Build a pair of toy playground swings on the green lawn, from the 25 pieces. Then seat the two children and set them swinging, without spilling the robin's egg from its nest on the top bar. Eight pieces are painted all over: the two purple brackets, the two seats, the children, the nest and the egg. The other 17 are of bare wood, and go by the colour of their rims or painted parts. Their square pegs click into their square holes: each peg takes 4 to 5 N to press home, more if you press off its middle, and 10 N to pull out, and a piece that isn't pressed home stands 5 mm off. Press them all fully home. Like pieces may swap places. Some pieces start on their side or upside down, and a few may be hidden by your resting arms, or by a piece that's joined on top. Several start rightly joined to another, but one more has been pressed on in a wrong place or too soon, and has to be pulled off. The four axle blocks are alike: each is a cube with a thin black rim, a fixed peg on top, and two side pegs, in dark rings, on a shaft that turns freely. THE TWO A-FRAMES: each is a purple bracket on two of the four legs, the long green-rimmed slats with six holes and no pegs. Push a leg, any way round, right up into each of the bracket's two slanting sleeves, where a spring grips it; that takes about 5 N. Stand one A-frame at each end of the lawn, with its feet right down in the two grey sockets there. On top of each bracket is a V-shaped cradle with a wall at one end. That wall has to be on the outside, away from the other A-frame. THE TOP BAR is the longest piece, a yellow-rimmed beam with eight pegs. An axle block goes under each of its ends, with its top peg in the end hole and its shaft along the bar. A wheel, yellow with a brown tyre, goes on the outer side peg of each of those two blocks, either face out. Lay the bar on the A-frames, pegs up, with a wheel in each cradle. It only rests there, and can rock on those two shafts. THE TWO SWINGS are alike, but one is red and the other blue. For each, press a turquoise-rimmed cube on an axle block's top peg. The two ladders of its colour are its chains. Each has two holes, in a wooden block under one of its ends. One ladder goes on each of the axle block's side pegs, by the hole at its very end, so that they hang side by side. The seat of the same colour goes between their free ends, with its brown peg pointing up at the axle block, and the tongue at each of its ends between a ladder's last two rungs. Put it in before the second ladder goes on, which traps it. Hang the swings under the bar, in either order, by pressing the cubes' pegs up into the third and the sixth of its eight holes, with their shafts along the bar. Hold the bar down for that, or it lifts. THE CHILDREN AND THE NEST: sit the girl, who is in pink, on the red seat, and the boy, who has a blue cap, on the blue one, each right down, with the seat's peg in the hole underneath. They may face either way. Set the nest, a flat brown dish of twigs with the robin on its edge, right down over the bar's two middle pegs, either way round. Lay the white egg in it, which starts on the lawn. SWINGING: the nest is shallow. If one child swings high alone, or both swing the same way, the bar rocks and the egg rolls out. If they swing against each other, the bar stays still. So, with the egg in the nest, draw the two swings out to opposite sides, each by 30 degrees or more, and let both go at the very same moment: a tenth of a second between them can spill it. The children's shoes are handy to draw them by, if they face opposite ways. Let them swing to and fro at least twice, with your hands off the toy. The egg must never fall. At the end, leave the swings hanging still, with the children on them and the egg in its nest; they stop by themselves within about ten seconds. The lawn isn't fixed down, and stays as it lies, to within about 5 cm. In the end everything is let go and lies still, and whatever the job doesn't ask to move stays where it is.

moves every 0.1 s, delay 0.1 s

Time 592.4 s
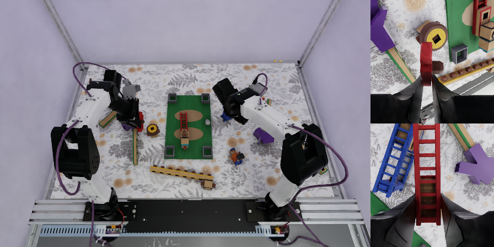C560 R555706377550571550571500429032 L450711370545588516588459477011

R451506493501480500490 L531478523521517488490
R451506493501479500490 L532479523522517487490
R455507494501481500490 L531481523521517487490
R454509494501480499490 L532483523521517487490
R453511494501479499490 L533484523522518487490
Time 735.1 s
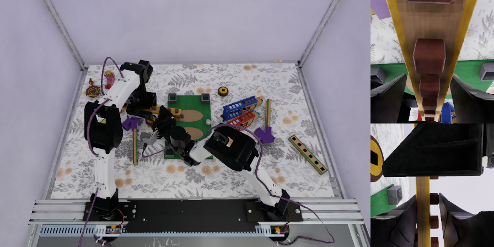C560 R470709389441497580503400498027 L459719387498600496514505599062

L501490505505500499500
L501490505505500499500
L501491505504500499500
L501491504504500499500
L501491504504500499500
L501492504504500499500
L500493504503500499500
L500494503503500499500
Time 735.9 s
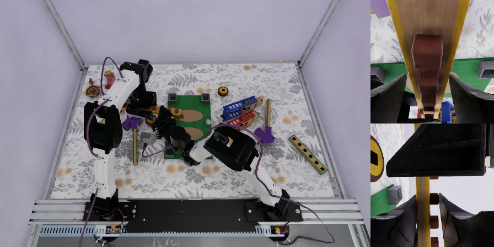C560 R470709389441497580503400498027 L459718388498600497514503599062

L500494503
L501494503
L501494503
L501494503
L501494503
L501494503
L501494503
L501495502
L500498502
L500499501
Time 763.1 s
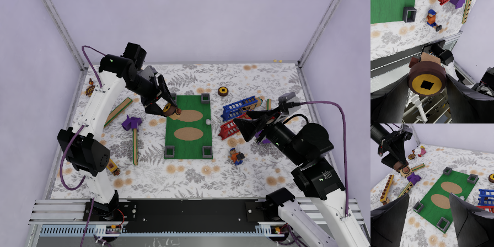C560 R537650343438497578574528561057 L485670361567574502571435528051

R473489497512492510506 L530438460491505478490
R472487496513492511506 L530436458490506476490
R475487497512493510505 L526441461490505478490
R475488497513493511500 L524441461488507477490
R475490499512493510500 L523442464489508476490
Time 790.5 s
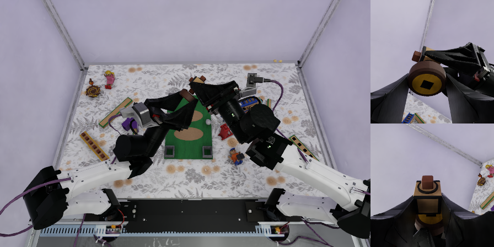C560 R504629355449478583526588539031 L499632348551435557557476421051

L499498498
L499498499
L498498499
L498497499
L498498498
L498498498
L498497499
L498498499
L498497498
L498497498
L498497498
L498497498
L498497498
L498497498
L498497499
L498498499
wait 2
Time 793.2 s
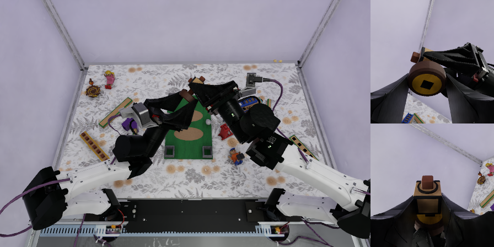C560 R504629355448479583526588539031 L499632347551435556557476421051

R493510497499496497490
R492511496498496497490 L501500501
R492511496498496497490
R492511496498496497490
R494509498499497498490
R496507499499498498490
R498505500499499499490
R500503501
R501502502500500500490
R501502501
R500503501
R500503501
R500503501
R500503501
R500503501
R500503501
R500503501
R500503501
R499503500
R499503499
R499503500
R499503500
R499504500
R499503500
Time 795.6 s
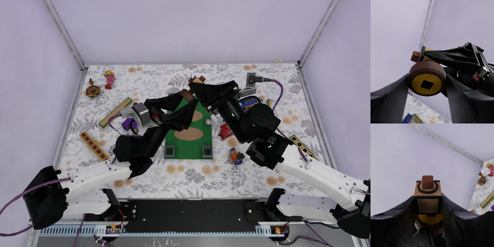C560 R504628355448478582526588540031 L500632347551435556557476421051

R499504500
R499504500
R499504500
R499504500
R499504500
R499505500
R499504500
R499504500
R499504500
R499504500
R496508498498498498490 L497496500501499499490
R494511497498497497490 L495491499502497498490
R493513496498497496490 L493490502502496497490
R493515497497497495490 L490489504502495496490
R493517498497497494490 L491489501502496497490
R493519499496498494490 L493489498503498497490
R494521501496498493490 L494488495504499497490
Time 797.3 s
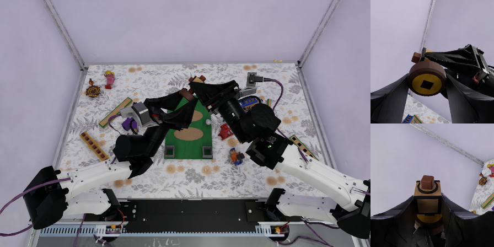C560 R504628355448478582525588540031 L499631348549434557558475422051

R494523502496499492490 L494487495504499496490
R494523502496499493490 L491486497504498496490
R494522501496499493490 L488486500504497495490
R494521500496499493490 L487486501503496495490
R494520499496498493490 L486485501503495495490
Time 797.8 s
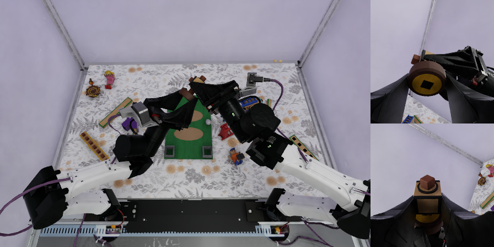C560 R504629355448478583526588540031 L499631348549434557557475422051

R494520500496498493490 L488485498504497495490
R494521500496499493490 L491485495504498495490
R492521499496498493490 L494488495504499496490
R490521497496497493490 L497490494504500498490
R490518496496496494490 L497493497503500499490
R489515494497495495490 L498497499502499500490
R489514494497495495490 L500499499501499501490
R489512493498495496490 L502502499501500502490
R491510495498496496490 L502502500
R493508496498497497490 L501501500
R495506497499498498490 L501501499
R497504498 L501501499
R499502499499500499490
R499502499 L501501499
R499502499
R499502499
R499502499
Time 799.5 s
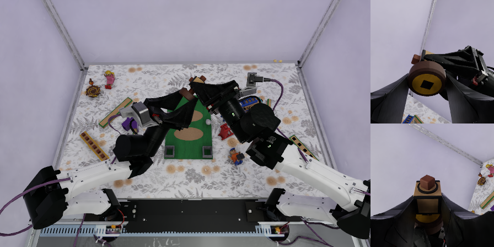C560 R504629355448478583526588540031 L499631348549435557558476422051

R499503499
R499502499
R499502499
R499502499
R499502499
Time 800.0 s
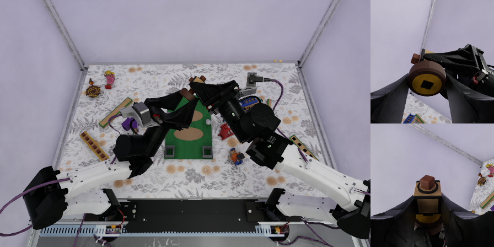C560 R504629355448478583526588539031 L499631348550435557558477422051

R499502499
R499502499
R499502499
R499502499
R499502499
R499502499
R499502499
R499502500
R499502500
R499502500
R499502500
R499502500
R499502500
R499502500
R499502500
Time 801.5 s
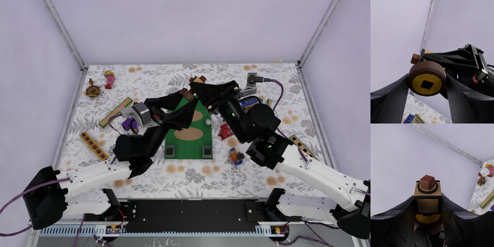C560 R504629355448479583526588539031 L500631347551435557558477422051

R499502500
R499502500 L498501498
R499502500 L496503496
R499502500 L495504495
L496506497494504495490
R500497500 L498508499488508490490
R501495500 L500511503483511486490
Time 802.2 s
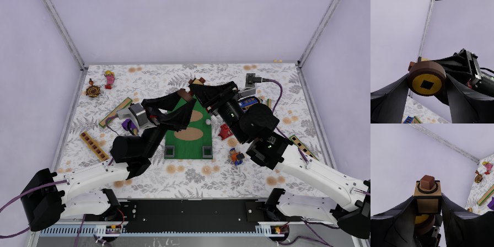C560 R504631355447481583528588538032 L498629346549433556555475421051

R501494500 L501513504479513484490
R501494500 L501513504483510488490
R501494500 L502513504487507492490
R501494500 L503513504491504496490
R501494500 L503513503493502498490
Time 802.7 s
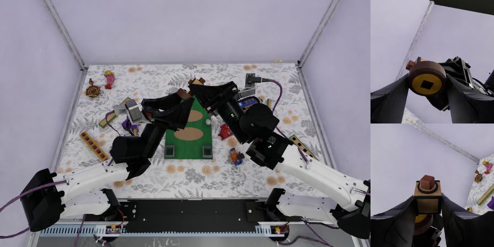C560 R504631355447482583528588538032 L497629346546434559542457420051

R501494500 L503513503494501500490
R501494500 L503513503495501500490
R501494501 L503513504495501501490
R502495501 L503514504495500501490
R502495501 L503514504495500501490
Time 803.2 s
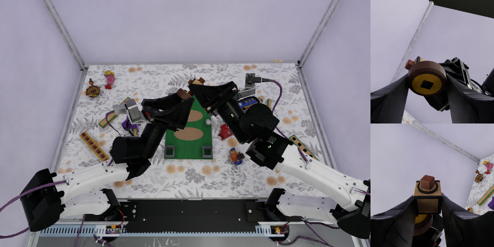C560 R504631355447481583528588538032 L497629345546434560541456420051

R502495500 L503514505495500501490
R502496501 L503514505495500501490
R502496501 L503514505495500501490
R502496501 L503514505495500502490
R502496501 L503514505495500502490
R502495501 L503513505496500502490
R502496500 L503513505496499502490
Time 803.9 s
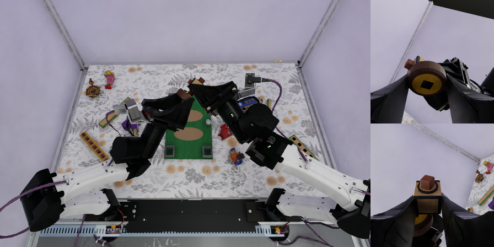C560 R503630355447481583527588538032 L497629345546434560540455420051

R502496501 L503513505496499502490
R502496500 L503513505496499502490
R502496500 L503513505496499502490
R502496501 L503513505496499502490
R502496501 L503513505496499502490
R503496501 L503512505496499502490
R503495500 L502509505497499502490
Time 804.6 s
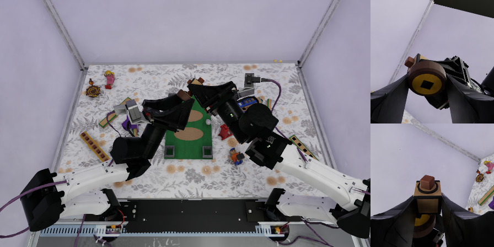C560 R503631355447481582527588538032 L498630346546435561540454421051

R504495501 L502507504
R504495501 L502505503
R504495501 L501505503
R504495501 L501504502
R505495501 L501504502
R504495501 L501504502
R504495501 L501504502
R504495501 L501504502
R505495501 L501503502
R505495501 L501503502
R504495501 L501503502
R504495501 L501503502
R504495501 L501503502
R504495501 L501503502
R504495501 L501502502
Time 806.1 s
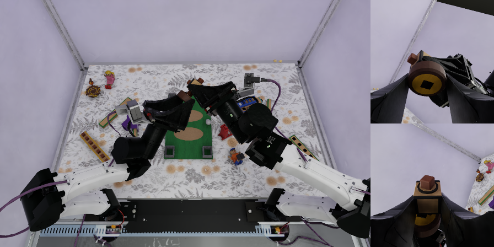C560 R503631355446481582527588538032 L498631346547437562541453421051

R504496501 L501502501
R504496501
R504497501
R504498501
R504498501
R504498501
R504498501
R504498501
R504498501
R503498501
R503498501
R503498501
R503498501
R503498501
R503498500
R503498500
R502498500
R502499500
R502499500
R502499501
R502499501
R502499501 L499500500498501498490
R502499500 L499500501496502496490
R502499500 L499501502493504493490
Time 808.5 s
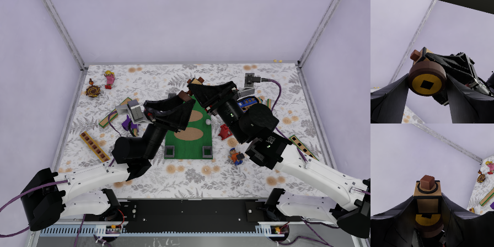C560 R503630355446480582526588539032 L498632346546437563540452422051

R502499500 L499502502491506491490
R502499500 L499502502490506490490
R502499500 L500503502491506491490
L500502502493504494490
R502499500 L500501502496503496490
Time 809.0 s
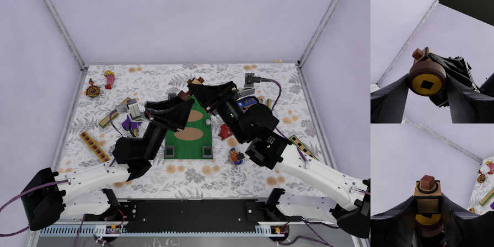C560 R503630355446480582526588539032 L498633347544439566531441425051

R502499500 L500501501498501498490
hold
hold
hold
hold
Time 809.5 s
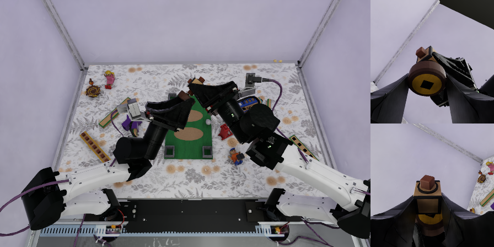C560 R503629355447479582526588539032 L498633347544440567529439426051

hold
L500498500
L500497501
L500497501
L500497501
L500497501
L500497501
L500497501
L500497501
L499497501
L499496501
L500497501
L500497500
L500497500
L500497500
L500496500
L500496500
L500497500
L500496500
L500496500
L500496500
L500496500
L500496500
L500496500
L500496500
L500496499
L500496499
L500496499
L499496500
L499496500
L500496500
L500496499
L500496499
L500496499
L500496499
L500496499
L500496500
L499496500
L499496500
L500496499
L500496499
L500496499
L499496499
L499496499
L499496499
L499496499
L499496499
L500496499
L500496499
L500498499
hold
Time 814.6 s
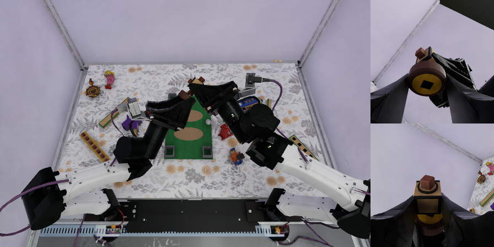C560 R503629355447479582526588539032 L498632347544440567529439426051

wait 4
R498502499500498499490 L499500500
R497504498 L499500501
R497504498
R497504498
R495504497500497499490
R493505495500496498490
R492506494499495498490
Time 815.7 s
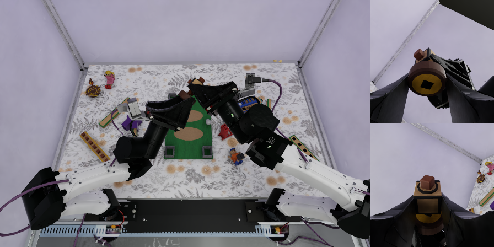C560 R503630354447480582526588539032 L498632347544440567529439426051

R492508495499495497490
R492509495499495497490 L500500501
R492510495499496497490
R493509496499496497490
R493509497499496497490
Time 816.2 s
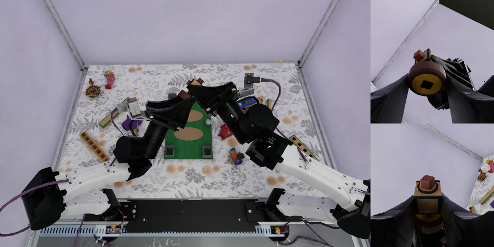C560 R503630354445480581526588540032 L498632347544439566529439426051

R495507498499497498490
R497505499499498499490
R499503500500499499490
R501501501500500500490
R501500501
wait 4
R494506497499497498490 L504498502500499498490
R489512493498495496490 L508497504499499497490
R484517490497492495490 L507496504498500497490
R479523487496490493490 L505496501
R474529483495487491490 L502498502498499499490
R470534481494485489490 L501499503
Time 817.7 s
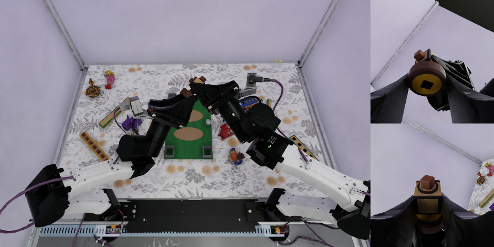C560 R504629355448479583526588539032 L500632349543439566528439426051

R471534481494485489490 L501499503
R471534481495485489490 L501499503
R471534481495485489490 L503499501499498499490
R471534481495485489490 L504500500499498498490
R471534482494485489490 L503499502500499498490
R471535482494485489490 L500500504500500500490
R471535482494485489490 L501500503498501502490
R471535482494485488490 L503500500497502504490
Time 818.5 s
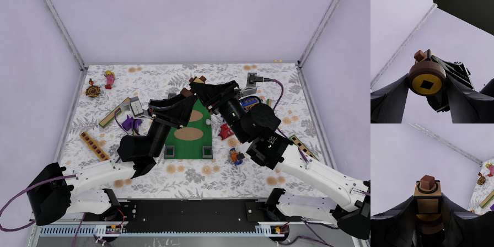C560 R504629355448478582526588540032 L500631349542437565526439425051

R471536482494485488490 L503500500496499503490
R471535482494485489490 L503500500496497502490
R477527487496489491490 L502500501497497500490
R482521490497491493490 L500500502498497500490
R486517493497493494490 L499500503500498500490
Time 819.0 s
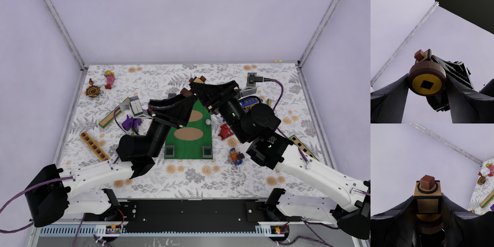C560 R504629355447478582526588540032 L500631348542439567527438426051

R486517493497493494490 L499500503
R489513495498495496490 L501501500
R492509496498496497490
R494507497499497498490 L501501499
R495505497
R497503498500498499490 L501501498
R498502499500499499490 L501501498500499500490
R495503496500498499490
R492505494499496498490
R492505495499496498490
R493505495499497498490
R493505495499497498490
R493505495499497498490
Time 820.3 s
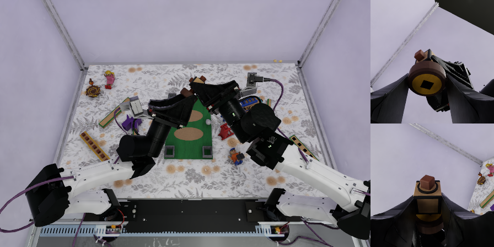C560 R504629355448478582526588540032 L500631349542439567527438426051

R493505495499497498490
R493505496499497498490
R493505496499497498490
R494504496499497499490
R494505496499497499490
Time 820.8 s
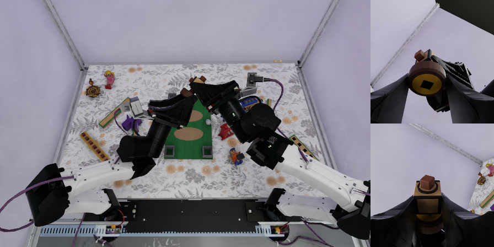C560 R504629355448478582526588540032 L499631348541438567528438427051

R494504496499497498490
R494505496499497498490
R494505496499497498490
R494505496499497498490
R494505496499497498490
R494505496499497498490
R494504496499497499490
R494504496499497499490
R494504496499497499490
R488511492498494496490 L503498504500502502490
R482518488497491494490 L506496508500503503490
R477525485496489492490 L507496508500503503490
R472531483495486490490 L508496507500503503490
R469538481494484488490 L508497508499502503490
R465545479493482486490 L508498509498501503490
R466543478493483486490 L507499510498500503490
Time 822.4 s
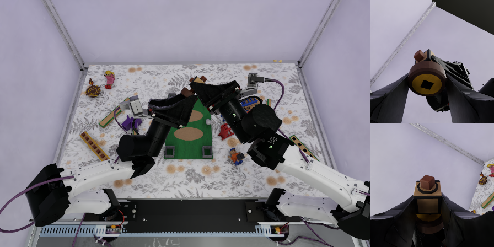C560 R505628354447477582525588540032 L500630348543437564525440424051

R467542478493483486490 L507500510497500503490
R468542479493483486490 L508501509497499502490
R468541479493483487490 L509501509498499501490
R468541479493483487490 L507501510
R468541479494483487490 L505500511499501502490
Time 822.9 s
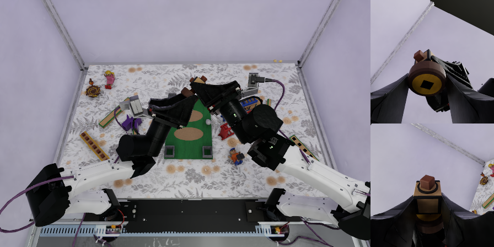C560 R505627354447477582524588540032 L500630348543436564524441423051

R468542479494483486490 L505499509497501504490
R467542479494483486490 L507501509495502506490
R468542480493483486490 L507501509494499505490
R468542480493483486490 L507501509494497504490
R476533486495488489490 L506502510495497503490
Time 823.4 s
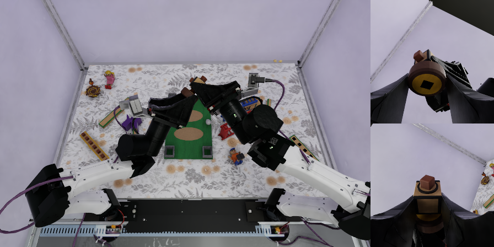C560 R505627354447477582523588541032 L500629347544436563524441423051

R482525491496491491490 L504502511496498502490
R486520494497493493490 L503502512497498502490
R485521494497493492490 L504502511497498502490
R489517496498495494490 L505503510497498502490
R491514499498496495490 L505504509497499503490
R493511500499498496490 L505504509497499503490
R494510501499498496490 L505504508497499503490
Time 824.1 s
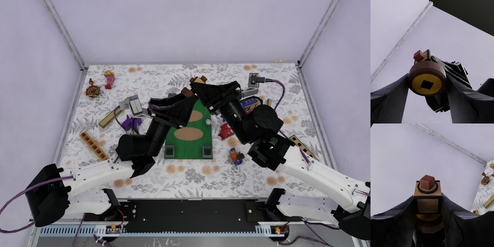C560 R505627354447477582523588541032 L500629347544436563524440423051

R495508502499499497490 L505504508497499503490
R497506503499500497490 L505504508497499503490
R496507504 L505504508497499503490
R494509502499499497490 L505504508497499503490
R492510500499498496490 L505504508497499503490
R491511500499498496490 L505504508497499503490
R491511500499498496490 L505504508497499503490
R491511500499498496490 L505504508497499503490
R492511500499498496490 L505504508497499503490
R492510500499498496490 L505504508497499503490
R491511500499498496490 L505504508497499503490
R491511500499498496490 L505504508497499503490
R491511500499498496490 L505504508497499503490
R492510500499498496490 L505504508497499503490
R489513496498495495490 L503502505501496505490
R487516492498493495490 L500500503506494508490
R486516492498493495490 L501500503509491511490
R487516492498493495490 L501500503511489513490
R487517493498494494490 L502501504512488515490
R487517493497494494490 L502502504512488516490
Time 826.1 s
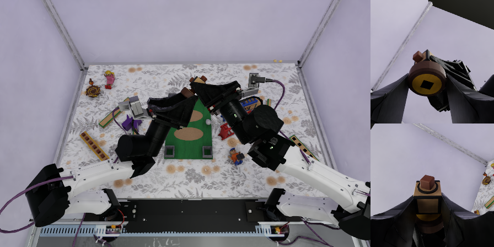C560 R504627353447476581522588541032 L500629347545434561533449420051

R487518494497494494490 L504502504512488516490
R488518495497494494490 L505502503511488516490
R488517495498495494490 L505502503511488517490
R488517495498495494490 L505502503511487517490
R485521493497493493490 L505500507508490513490
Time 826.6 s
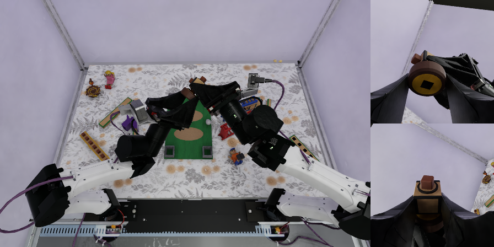C560 R504627353446477581523589540032 L500629347547433557550467420051

R481525491497491491490 L506499510505493510490
R478529488496489490490 L506499511502495507490
R474535486495487489490 L507499510500497505490
R471539483494485487490 L508499510500498505490
R468544481493483486490 L508499511499498505490
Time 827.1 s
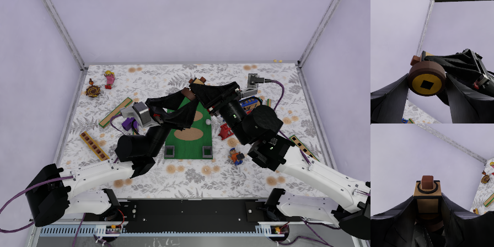C560 R504627353446477581524588541032 L501629347548433556555473421051

R469543481493483486490 L507500511499498505490
R469542481493483487490 L507500511499497505490
R470540480494484487490 L505500511498498505490
R470539480494483488490 L505499511497498507490
R471540480494483488490 L506500510497497505490
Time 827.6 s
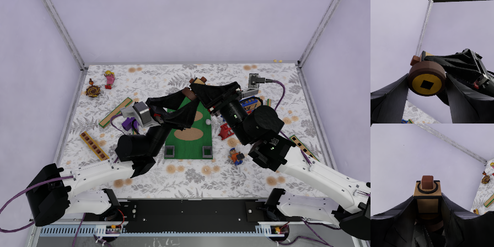C560 R504627353446476581524588541032 L501629346549432555554474420051

R470540480494483487490 L507500508497495503490
R470541481493483487490 L506502510499495501490
R470541481493484487490 L506503513501496500490
R470541481493483487490 L502501513501499501490
R469541481493483487490 L501499511500502503490
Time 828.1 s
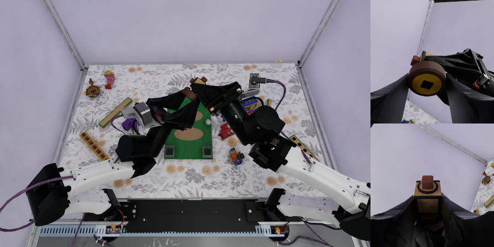C560 R505626353447476581524588542032 L502628346548431555555475421051

R468541480493483487490 L502499509497501506490
R468542480493482487490 L504501508494500507490
R468541480493482488490 L505502508493496504490
R468540481493483488490 L506502509494494501490
R476532486494487491490 L504501510497495500490
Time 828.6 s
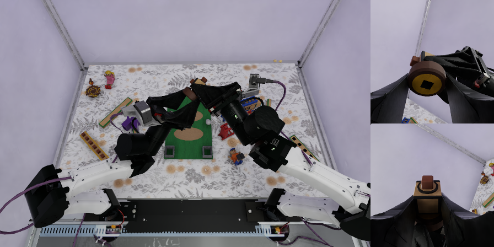C560 R505627352447477581524588541032 L501629346550434555556476421051

R481524491496490493490 L502500511498497500490
R486519494497492495490 L500498510
R486518494497492495490 L502501510
R489514496497494496490 L502501509499500502490
R491512497498495497490 L502500508
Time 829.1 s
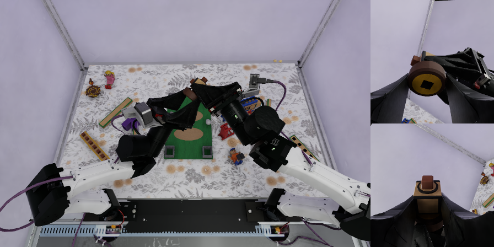C560 R505627352447477581524588541032 L502629346549433556556475421051

R493509499498496498490 L502500507
R494508500498497499490 L502500507
R494507502499498499490 L502500507
R496505503 L502501506
R496505503 L502500506
R498503503499499500490 L502500506
R499501504499500501490 L502500505498500501490
R499501504 L502500505
R499501504 L502500505
R499502504 L502500505
R499502504 L501500505
R499501503 L502500505
R499501502 L501499504
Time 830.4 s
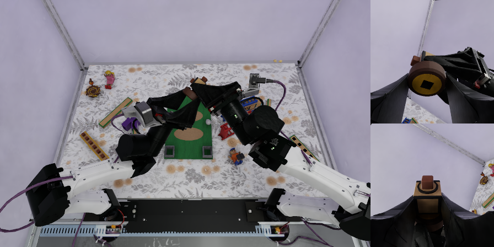C560 R505627353447477582525588541032 L502629347549434556557476421051

R499500502 L501499503
R499500502 L501499503
R501500501 L501500501
R502500501500500500490 L500500500500500500490
R502500501500500500514
R502500501500500500506
R502500501500500500505
R503499502
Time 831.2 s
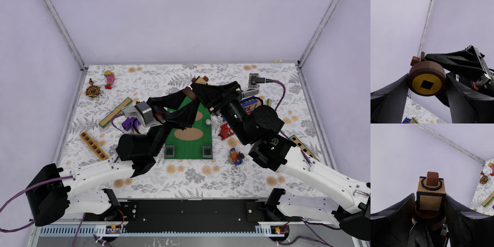C560 R505628353447477582525588541038 L502629347549434556557476422051

R502499501
R502499501
R502499501
R502499501
R502499501
R502499502499496498500
R502499502498491496500
R501498501496486493500
R500497499496483492500
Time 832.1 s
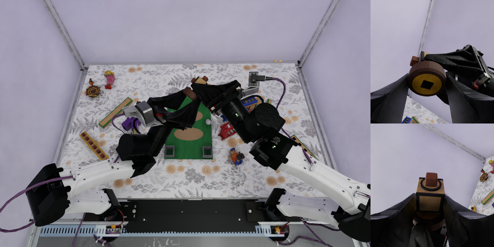C560 R505629354441481578525588541037 L502630347550435557557476422051

R500495498496485494500 L498497498
R500493498497488496500 L498497498
R501492498499493499500 L498497498
R502490499500497501500 L498497498
R503490500 L498497498
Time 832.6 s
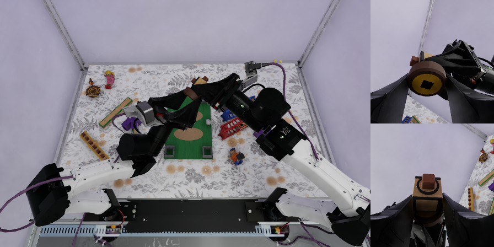C560 R504630353428490569526588540037 L502630347550435557557476422051

R503490501 L498497499
R503489501502501502463 L498497499
R503489501502501502463 L498497499
R503491502501501501469 L498497498
R504491502501502501469 L498497498
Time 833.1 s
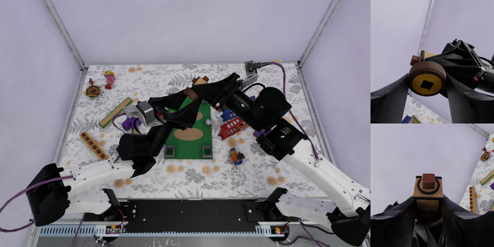C560 R504629353428489568525588540032 L502630347550435557557476422051

R503491502501501501469 L498497498
R503491502 L498497498
R504491502 L498497499
R503491502 L498497499
R503491502 L498497499
